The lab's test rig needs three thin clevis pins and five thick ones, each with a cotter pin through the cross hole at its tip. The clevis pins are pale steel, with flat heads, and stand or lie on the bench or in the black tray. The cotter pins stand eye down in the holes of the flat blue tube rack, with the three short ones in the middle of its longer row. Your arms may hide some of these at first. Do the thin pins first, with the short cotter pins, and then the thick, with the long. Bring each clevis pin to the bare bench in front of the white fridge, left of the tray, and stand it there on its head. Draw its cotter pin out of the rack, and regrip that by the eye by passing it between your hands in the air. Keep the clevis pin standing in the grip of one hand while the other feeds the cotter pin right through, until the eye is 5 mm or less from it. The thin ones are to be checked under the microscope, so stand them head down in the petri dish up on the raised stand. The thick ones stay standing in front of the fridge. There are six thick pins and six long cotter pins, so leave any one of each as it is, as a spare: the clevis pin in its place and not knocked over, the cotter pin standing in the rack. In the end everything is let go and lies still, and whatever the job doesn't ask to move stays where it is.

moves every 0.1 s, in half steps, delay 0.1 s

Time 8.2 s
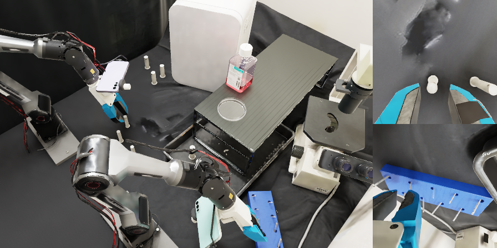C552 R558711312555583488496517599015 L442714423534594494482500402034

R512518500508504499500 L508518501
R510516503506502499500 L506512501
R510514503 L504508501
R508514503 L502506502
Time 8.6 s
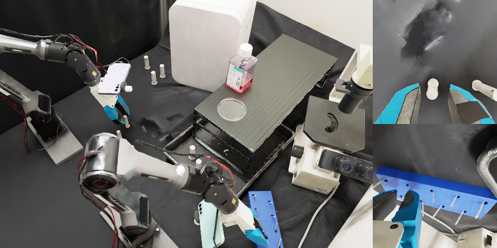C552 R560714311555583490497514599015 L443716423534594494482500402034

R508512503 L502506502
R507508503 L502504502
R504504501
hold
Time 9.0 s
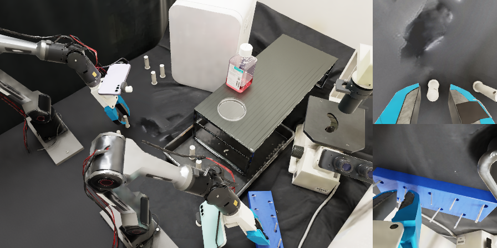C552 R561715312555583490496514599015 L444716423535594494483500401034

hold
hold
hold
L500500500500500500467
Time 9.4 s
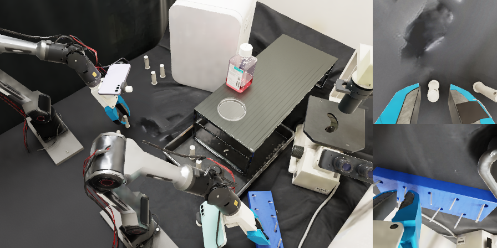C552 R561715312555583490496514599015 L444716423535594494483500401034

L498500500500500500467
L498500500500500500482
L500500500500500500488
L500500500500500500488
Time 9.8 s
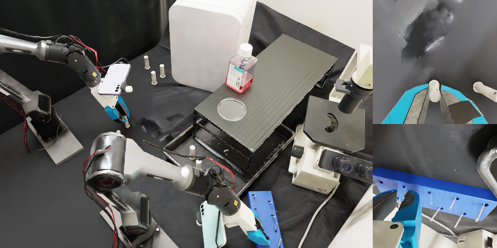C552 R561715312555583490497513599015 L444716423535594494483500401012

L500500500500500500488
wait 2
L505488503500498502490
L509478507500496502490
L523470519499488504490
L535464531499482506490
L549468545499472508490
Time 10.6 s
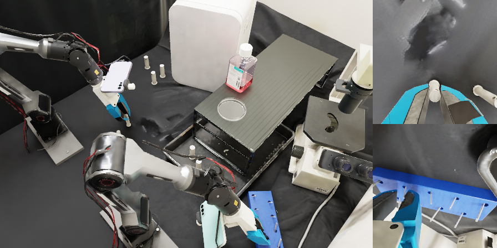C552 R561715312555583490497513599015 L447713424533594494489498401012

L557472556501466508490
L539482543503474506490
L539486547503472506490
L546488552503468506490
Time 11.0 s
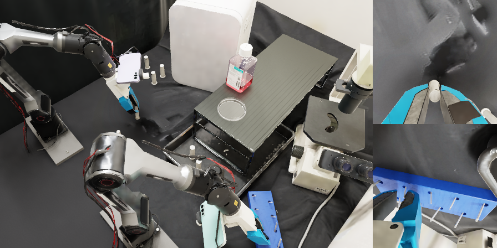C552 R561715312555583490497513599015 L455711431530595499505498400012

L539488545503474504490
L543488548504472501490
L548490552504470501490
L555490557504466499490
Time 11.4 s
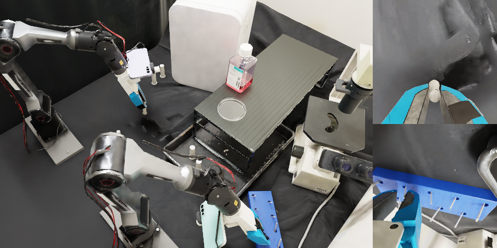C552 R561715312555583490497513599015 L463711438528596505522498403012

L555490561504466497490
L551492557504468497490
L546492554504468497490
L540494551506470497490
